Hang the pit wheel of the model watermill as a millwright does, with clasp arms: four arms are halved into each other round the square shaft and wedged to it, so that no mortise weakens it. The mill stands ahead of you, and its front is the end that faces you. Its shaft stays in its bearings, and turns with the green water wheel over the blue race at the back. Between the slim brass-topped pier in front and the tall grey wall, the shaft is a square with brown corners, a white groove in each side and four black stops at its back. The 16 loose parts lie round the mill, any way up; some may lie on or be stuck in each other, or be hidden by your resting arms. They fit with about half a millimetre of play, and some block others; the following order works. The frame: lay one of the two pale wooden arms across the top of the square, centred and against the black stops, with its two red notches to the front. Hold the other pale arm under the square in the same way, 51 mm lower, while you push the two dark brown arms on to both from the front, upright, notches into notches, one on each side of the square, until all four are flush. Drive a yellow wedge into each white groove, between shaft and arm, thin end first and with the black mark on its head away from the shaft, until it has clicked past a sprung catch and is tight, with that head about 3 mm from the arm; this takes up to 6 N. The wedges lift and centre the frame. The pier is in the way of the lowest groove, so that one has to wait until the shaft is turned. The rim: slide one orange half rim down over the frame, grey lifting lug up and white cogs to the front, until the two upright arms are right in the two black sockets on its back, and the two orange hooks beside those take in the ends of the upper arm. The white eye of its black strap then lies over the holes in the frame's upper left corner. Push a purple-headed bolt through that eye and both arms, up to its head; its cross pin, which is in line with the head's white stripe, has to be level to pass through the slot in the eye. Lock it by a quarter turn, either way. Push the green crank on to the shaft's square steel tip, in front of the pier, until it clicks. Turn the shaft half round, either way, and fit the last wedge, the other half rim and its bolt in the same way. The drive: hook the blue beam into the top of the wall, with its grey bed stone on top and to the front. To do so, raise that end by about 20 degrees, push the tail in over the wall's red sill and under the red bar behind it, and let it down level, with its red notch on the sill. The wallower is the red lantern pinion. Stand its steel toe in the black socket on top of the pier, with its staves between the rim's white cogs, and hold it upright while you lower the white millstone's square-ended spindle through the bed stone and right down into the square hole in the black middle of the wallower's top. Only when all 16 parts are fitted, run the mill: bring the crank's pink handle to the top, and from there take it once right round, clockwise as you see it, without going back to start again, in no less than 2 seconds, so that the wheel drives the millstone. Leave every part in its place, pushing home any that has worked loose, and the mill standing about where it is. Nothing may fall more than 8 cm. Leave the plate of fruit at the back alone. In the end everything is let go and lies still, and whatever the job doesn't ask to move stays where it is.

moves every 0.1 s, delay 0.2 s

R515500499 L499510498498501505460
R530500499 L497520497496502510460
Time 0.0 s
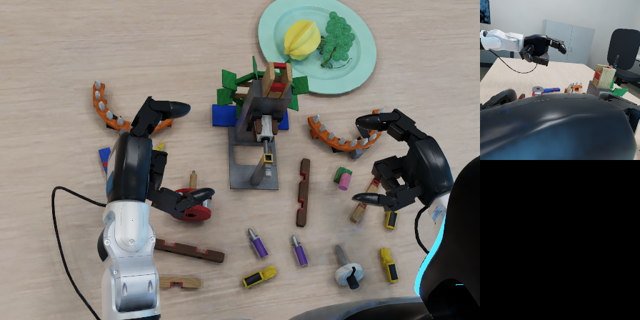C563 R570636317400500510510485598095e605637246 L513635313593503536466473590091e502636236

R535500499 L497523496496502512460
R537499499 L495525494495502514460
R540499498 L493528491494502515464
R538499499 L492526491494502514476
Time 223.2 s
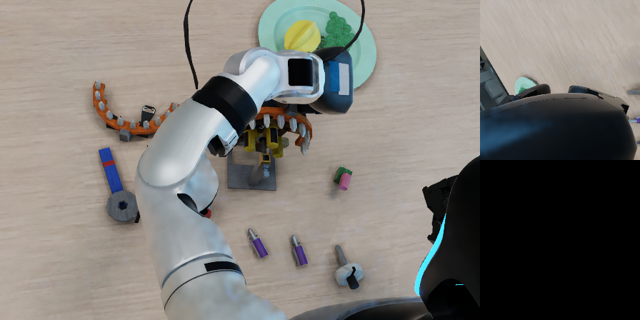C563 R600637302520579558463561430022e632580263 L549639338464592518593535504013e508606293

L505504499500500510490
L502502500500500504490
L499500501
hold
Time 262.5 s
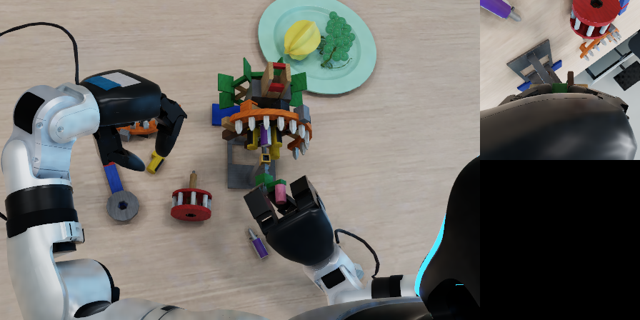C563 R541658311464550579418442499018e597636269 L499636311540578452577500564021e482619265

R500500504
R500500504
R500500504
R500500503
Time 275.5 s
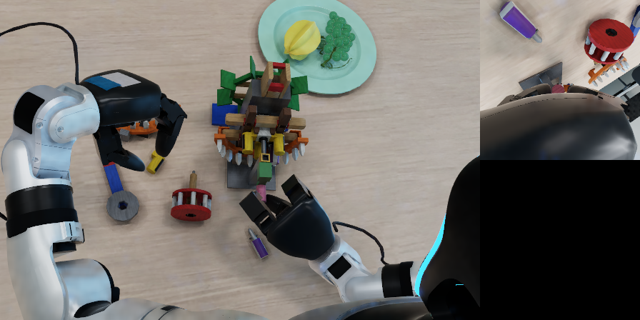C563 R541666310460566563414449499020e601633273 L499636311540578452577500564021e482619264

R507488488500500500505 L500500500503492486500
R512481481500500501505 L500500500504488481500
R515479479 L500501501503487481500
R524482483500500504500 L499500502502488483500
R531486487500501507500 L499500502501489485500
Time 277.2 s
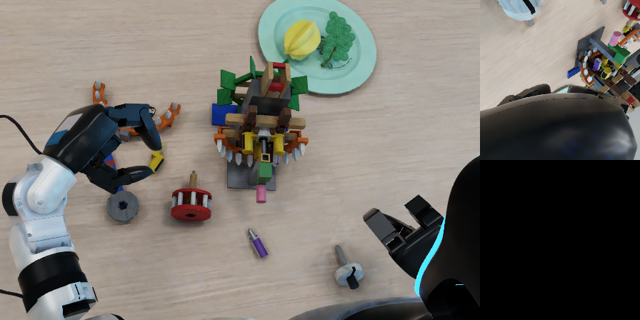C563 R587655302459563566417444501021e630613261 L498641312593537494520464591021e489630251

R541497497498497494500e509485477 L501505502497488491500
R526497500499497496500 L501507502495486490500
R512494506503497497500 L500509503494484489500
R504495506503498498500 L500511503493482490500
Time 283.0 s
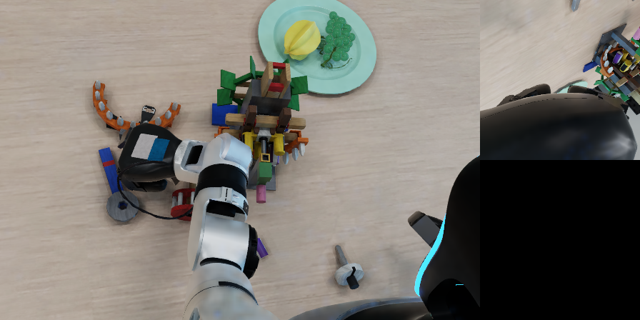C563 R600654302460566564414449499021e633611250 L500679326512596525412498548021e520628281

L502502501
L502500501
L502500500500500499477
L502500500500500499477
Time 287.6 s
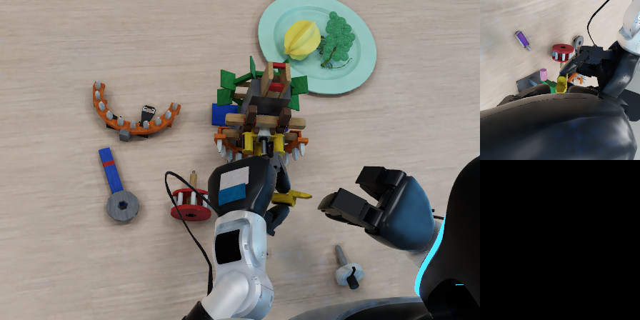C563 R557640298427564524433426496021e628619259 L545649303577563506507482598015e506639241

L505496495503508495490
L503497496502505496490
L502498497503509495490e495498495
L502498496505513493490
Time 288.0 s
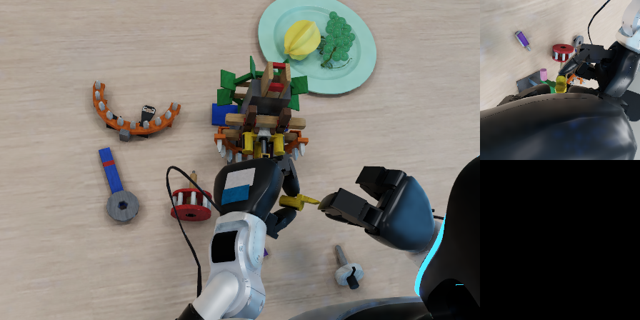C563 R557640298427564524433426496021e628619259 L547648302580560501515478596015e504638241

L501499497504511495490
L499499498502504497490
L498499500
L497499500
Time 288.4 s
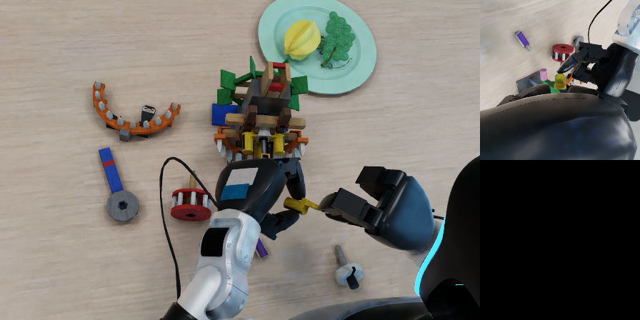C563 R557640298427564524433426496021e628619259 L548648301582557494525472593015e502637240

L497499500
L497499500
L498499500
hold
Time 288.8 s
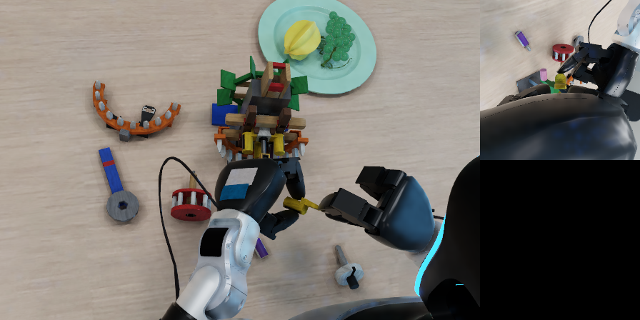C563 R557640298427564524433426496021e628619259 L548648301582556495524473593015e502637240

hold
hold
hold
hold
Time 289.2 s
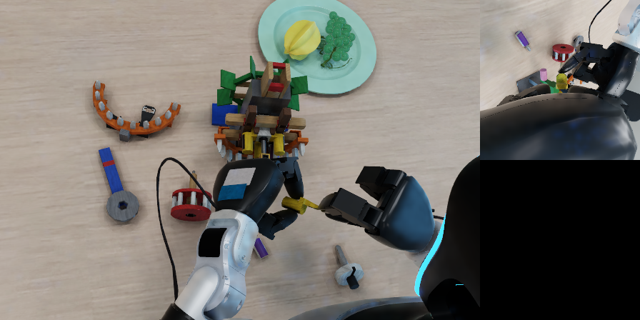C563 R557640298427564524433426496021e627620259 L547647301583556495524472593015e502637240

R495505501503502501500
R490508502505504502500
R489511503507505501500
R492511502506504500500
R494510502505503499500
R494508501504502500500
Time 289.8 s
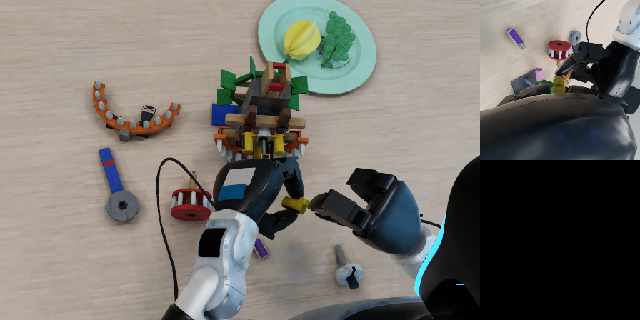C563 R554642299426560530436423496021e624624258 L547647301583556495524472593015e502637240

R494507501504502500500
R494506501504502500500
R494506501504502500500
R496505500503501500500
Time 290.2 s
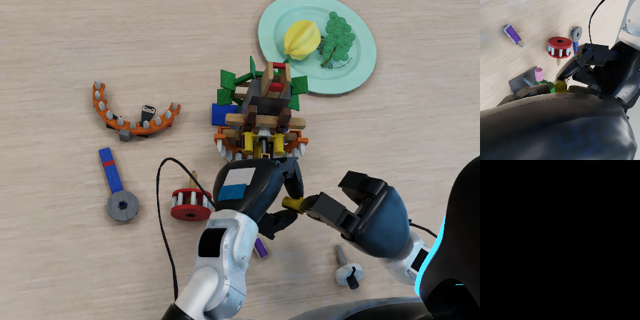C563 R552644300427558535436423494021e622627258 L547647301583556495524472593015e502637240

R497503499
R498502499
R498501499
R499501499501500499477
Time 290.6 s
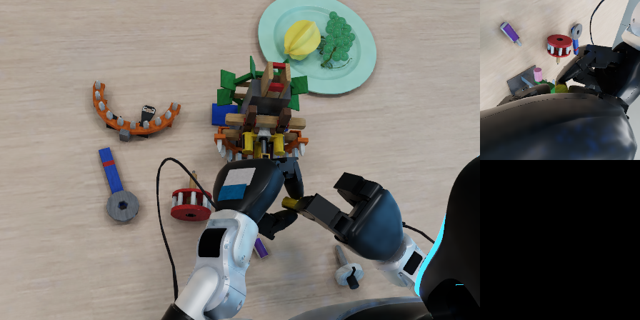C563 R551645300427557537437423494021e620628258 L547647301583556495524472593015e502637240

R499501499501500499477
R499501499500500499487
R500502499499500500489
R500502499499500500489
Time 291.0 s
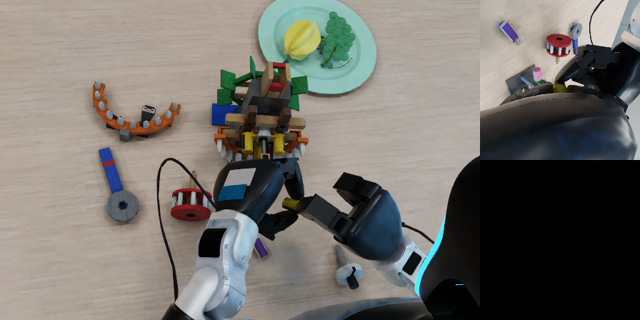C563 R551645300427557538437423492015e620628258 L548647301583556495524473593015e502637240

R500502499499500500489
R500501500
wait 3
L500500500500500500515
L500500500500500500515
L494496501500500500511
L489492501500501500508
L481487501501501501500
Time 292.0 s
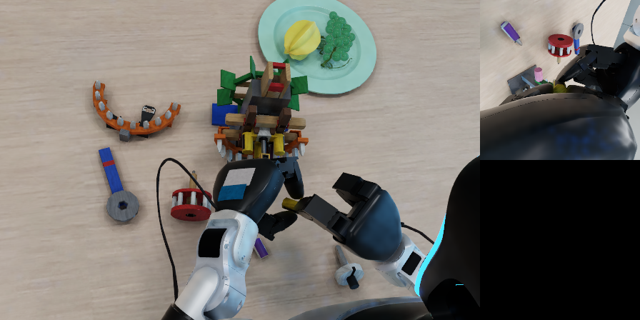C563 R551646300427558537436424493014e620628258 L547647301583556496524472593018e501637240

L477485501502502502500
L482488499507503506500
L489492499513505509500
R503496499493500500490 L496497498510504507500
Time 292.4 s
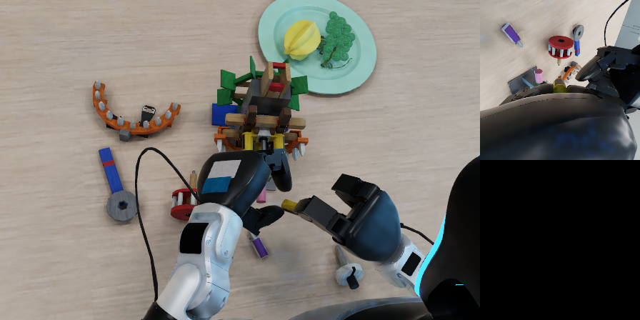C563 R551646300427558537436424493014e621628257 L540642302581558497526469591020e498635239

R506493498485499499490 L497500500505502504500
R504492498479498499490 L498501500
R501493499478498499490 L498502500
R499495500477498499490 L497501499506501506500
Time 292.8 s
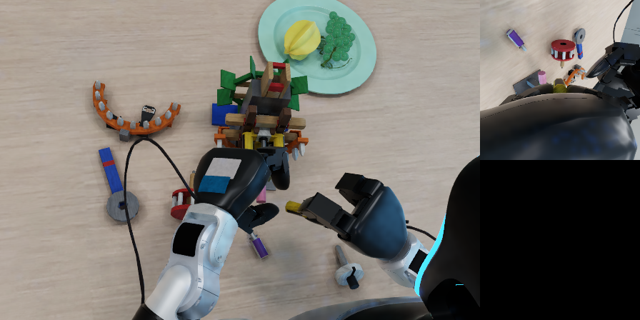C563 R552645299429564527434425504014e623626258 L540641302578562500531462587020e495634239

R499495500478497499490 L496499497513503510500
R499495501478497499490 L498497496518505512500
R499495501478498499490 L500496495520507511500
R499496502477498499490 L501495494520507511500
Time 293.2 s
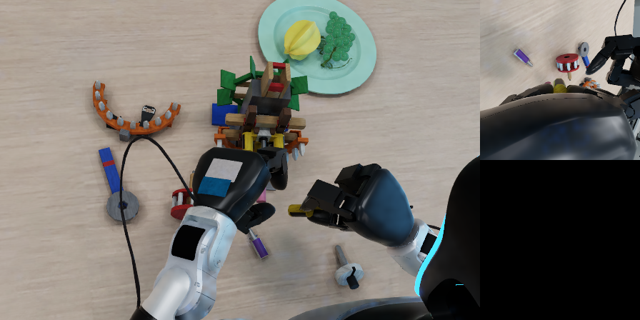C563 R552644299431572504431432524014e625622261 L539640301571570507538453580020e493632237

R500496502478498499490 L501496493520507511500
R500496502478498499490 L502496493520507510500
R500496502478499498490 L502495493520507510500e497496493
R499495503478499498490 L502495493520508509500e498496494
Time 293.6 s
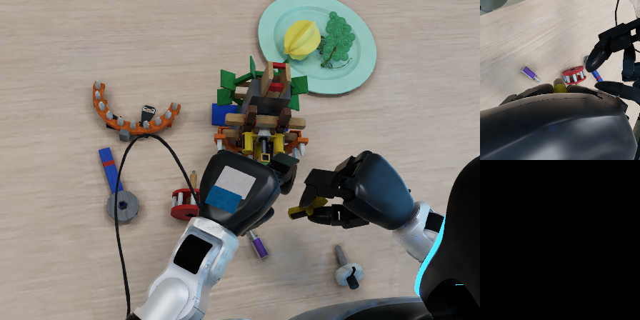C563 R552643299433572482428443540014e625620265 L539638299563575520551441563020e491630235

R500496504478499498490 L501495494520507509500
R501496504478499499490 L500496494520508509500
R501497505478499498490 L499497494519507509500
R500497505478499498490 L499497494519508509500
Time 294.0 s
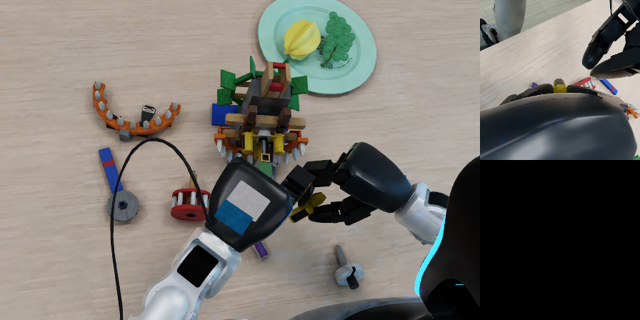C563 R552643299437567461425459552014e624620269 L540635297558575534562433541020e489628234

R500496506478499498490 L499497495519508508500
R501497506478500499490 L500498495519509508500
R501496506478500499490 L500499496519509508500
R500496506478500498490 L500499496518510507500
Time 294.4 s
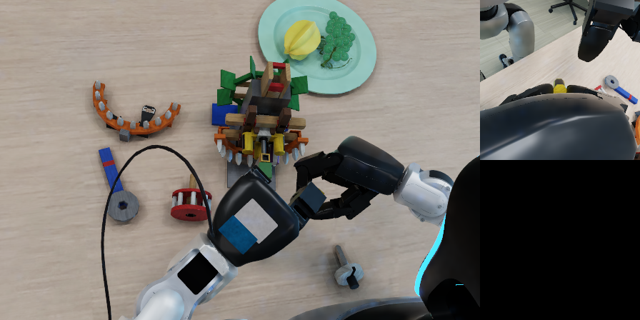C563 R551642299440557444422475558014e622619273 L541633295555571544571432520020e487626234

R500495506478500498490 L500499497518511507500
R501496506478500498490 L500501499518511507500
R501497506478500499490 L500502500518512507500
R500496506478499499490 L501504502517512507500
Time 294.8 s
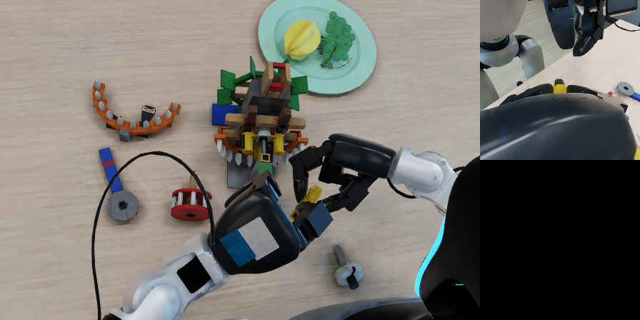C563 R551642300443542429421495561014e620619277 L542631294557564552577437493020e485625237

R500496506478499498490 L502506502516513507500
R500496505478499498490 L501506502509508505500
R501496505477500498490e487502511 L499506501503503503500
R501496505477500498490 L498504501
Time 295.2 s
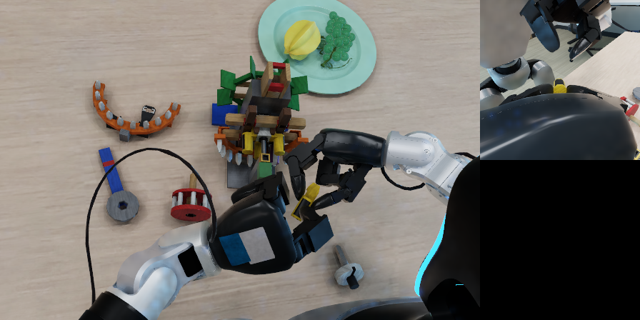C563 R551642300446523419420514558014e616619281 L543631294560557556579446469020e484625241

R500495507478500499490 L498503501
R501494508479500499490 L498503502
R500494506478499499490 L498503502
R500495505478499498490 L498502501
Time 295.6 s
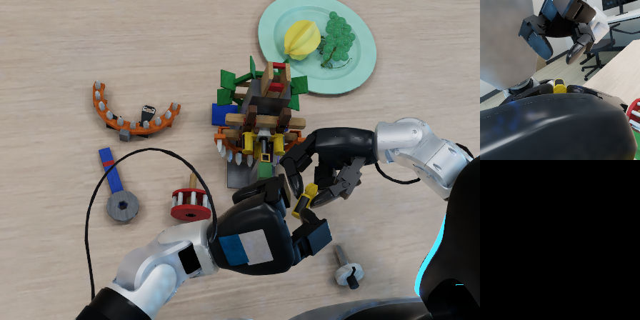C563 R551641301447502415420532550014e611620284 L543632294560557555579447469020e484625242

R500495505478499499490
R501495505477499499490
R501494505477499499490
R500495505486500499490
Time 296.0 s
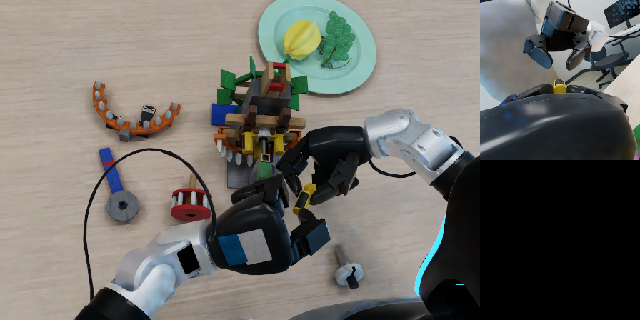C563 R551641301449480416420548537014e607619288 L543632294560558555579447469020e484625242

R500496504494501500490
R500495504
R499494503
R499495504
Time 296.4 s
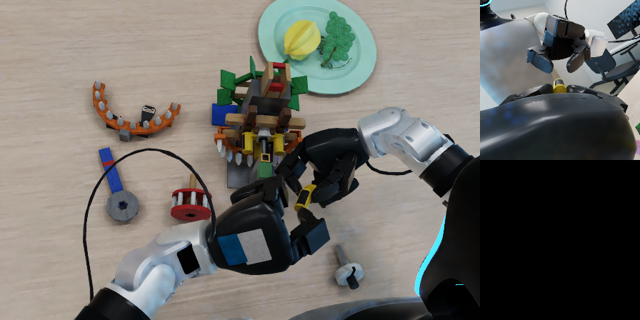C563 R551641302449471419421554530014e604619289 L543632294560558555579447470020e484625242

R499495504
R499496503
R499496502
R499497501
hold
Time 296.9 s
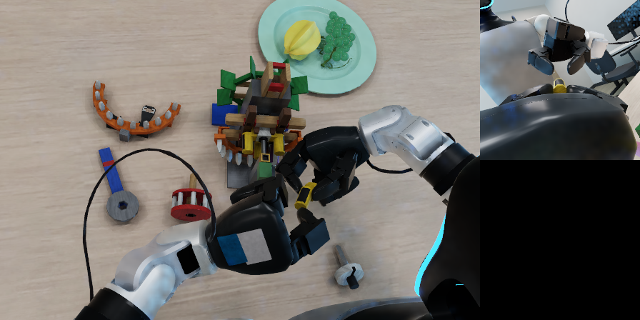C563 R551640303449470419421553531014e604618290 L542632294560558555579447470020e484625242

hold
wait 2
L505504504
L508507507500500501500
L510510508
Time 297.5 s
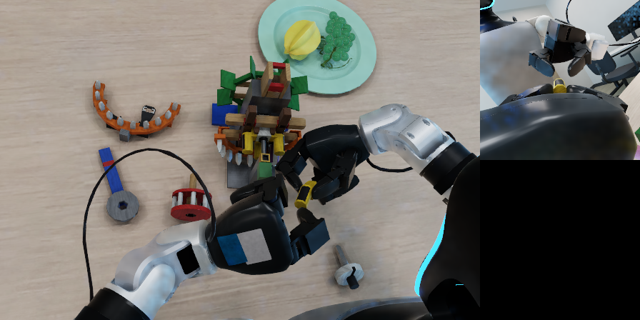C563 R551640303449470419421553531014e604618290 L543632294560558556579447470020e485626242

L508510506499500503500
L507509505
L507508504
L506507504
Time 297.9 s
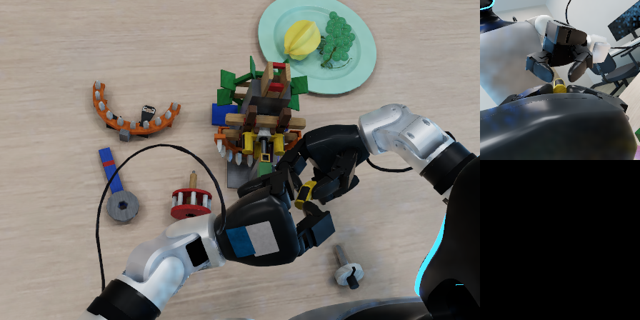C563 R551640303449470419421553531014e604618290 L546635298558559556580448471020e487628245

L506506504e500500508
L506506503500500502500e499499509
L504504502
L503503501
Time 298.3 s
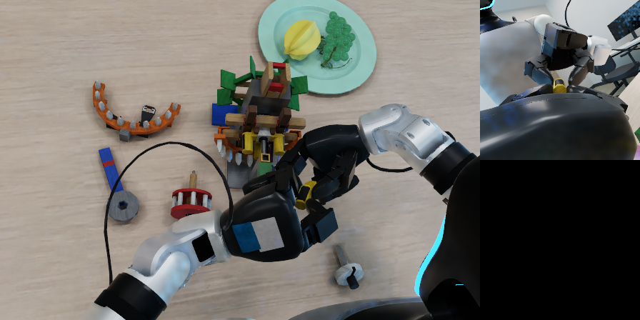C563 R551640303449471419421553531014e604618290 L547637299558560556581449470020e487629247

L502501501
hold
L501501501500500500478
L501500501500500500478
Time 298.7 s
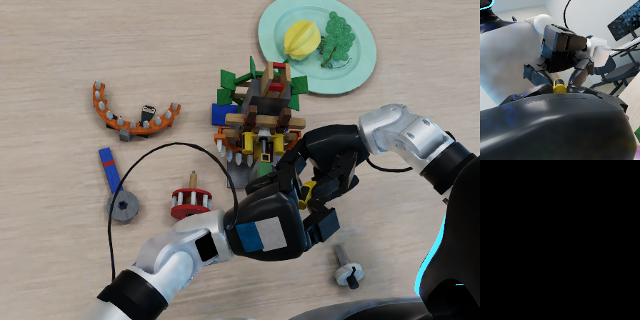C563 R550640303449471419421553531014e604618290 L548637299557560556581449471018e487629248

L500501501500500500487
L500501501500500500489
L500501501500500500489
L500501500499500500489
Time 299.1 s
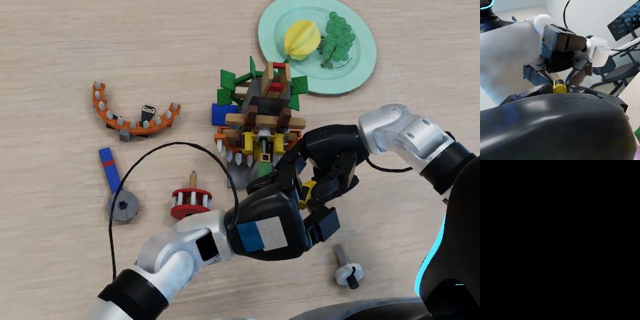C563 R551640303449471419421553531014e604618290 L548637299558560556581449470015e487629248

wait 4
R500500500500500500516
R500500500500500500516
R500500500500500500512
R500500500500500500508
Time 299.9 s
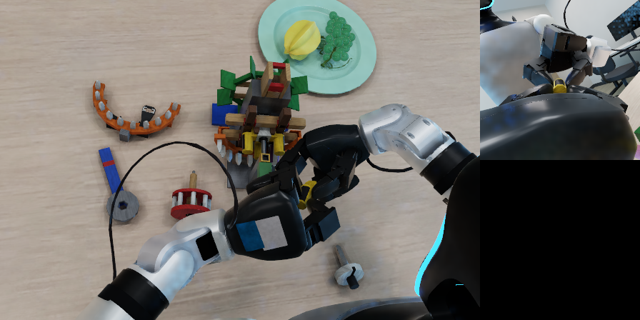C563 R551640303449471419421553531017e604618290 L548637299558560555581449471015e487629248

R500500500500500500506
R500500500500500500505
R500501501500500500505
R500501501500500500505
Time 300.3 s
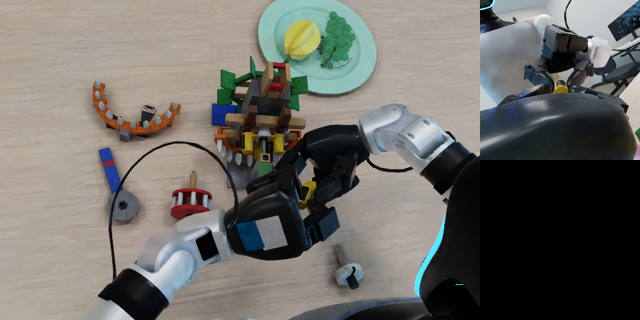C563 R551640303449470419421553531020e604618290 L548637299558560555581449471015e487629248

R502502504
R505503507
R508505511
R509507513
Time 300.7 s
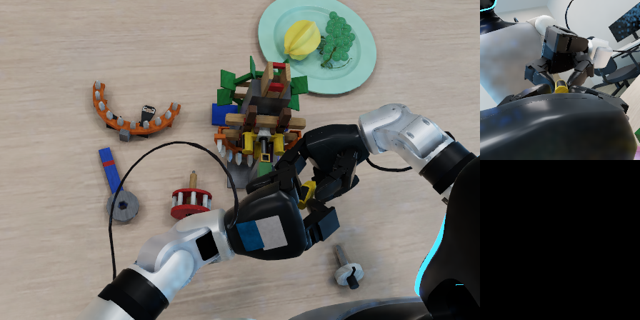C563 R551639304450469419420552530021e603618290 L548637299558560555581449471015e487629248

R510508512
R508507510
R507507508 Le496496504
R507506508 Le495495504
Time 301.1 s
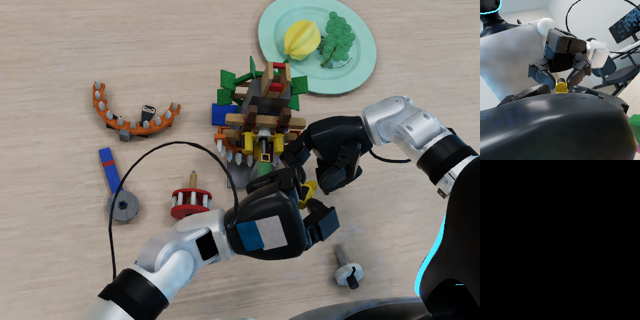C563 R554641308450469420420551530021e600617292 L548637299558560555581449471015e487628248

R509506507
R511506506501501497500
R514505504501502497500
R515503502500502498500
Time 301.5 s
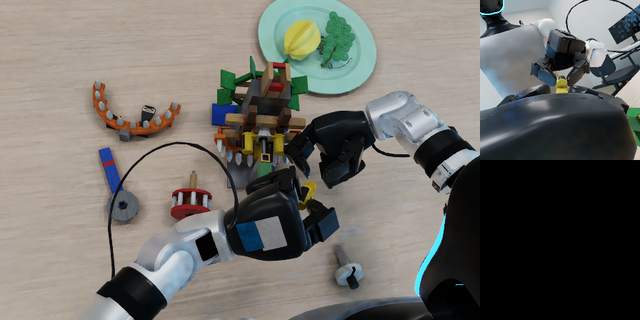C563 R556642311449469420420551531021e598616293 L548637299558560555581449471015e486628249

R519502499500503498500
R520501497500504499500
R526498494500506499500
R527496493500507500500
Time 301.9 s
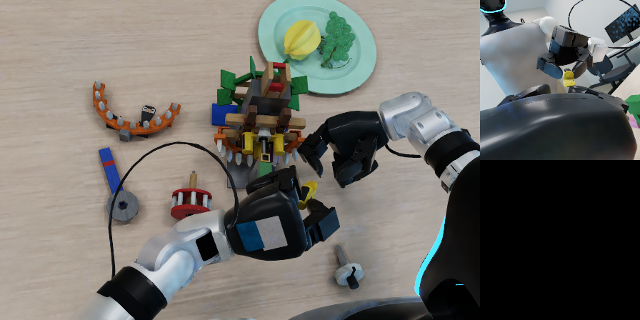C563 R564642311445471422423553535021e604616290 L548637299558560555581449471015e486627249

R532494490500508500500 Le496496504
R533492489500509501500 Le496496504
R529493491500508501500
R529493491501508501500 L499498498
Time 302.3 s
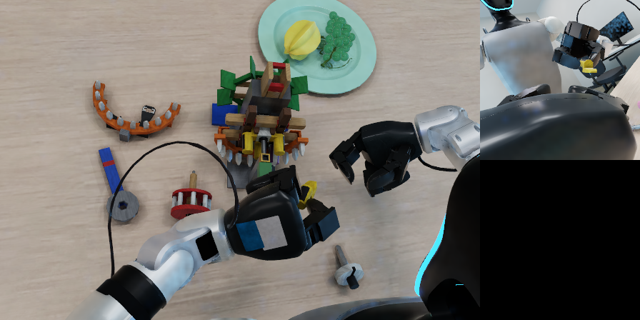C563 R575641308438471427427554541021e614615285 L548637299558560555581449471015e485627250

R532493491501508501500 L497497497501500500490
R534493490501509500500 L497495496
R522494494501506501500 L498495497
R519495495501505501500 L499496498
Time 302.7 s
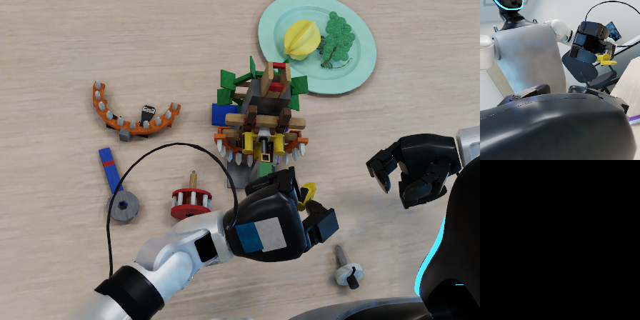C563 R586639305431471434431554548021e622613279 L547637298558560555581449471015e485626249

R519496496500505500500 L499498499
R521497495500505499500
R517498497500505499500
R515499497500505499500
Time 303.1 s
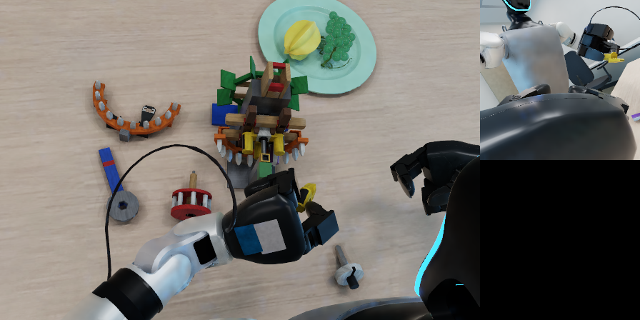C563 R592637303429470437432553551021e626611275 L547636298558560556581449471015e484626249

R513499498500504499500
R512499498500504499500 Le497496504
R512500498499504499500 Le497496504
R512500498499504499500
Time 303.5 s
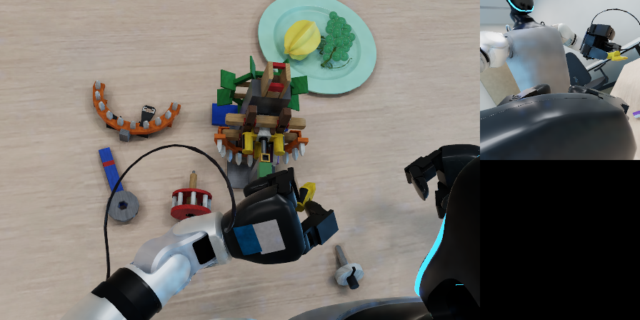C563 R596636302427470439434552554021e628610273 L547636298558560556581449470015e484625249

R511500498499504499500
R509500498500503499500
R506501499
R505501500
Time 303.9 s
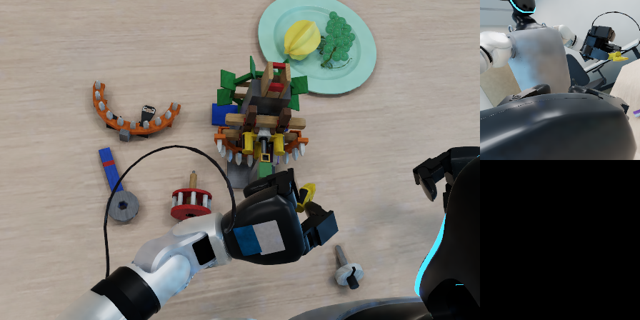C563 R598636302425470441435552555021e628609272 L547636298558560556581449470015e483625250

R504502500
R504502500
R504501500
R503501500
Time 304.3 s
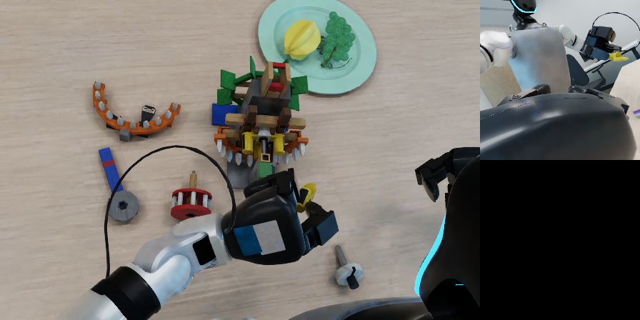C563 R599636302425470441435552556021e628609272 L547636298558559556581449470014e483625250

R502501499
hold
hold
hold
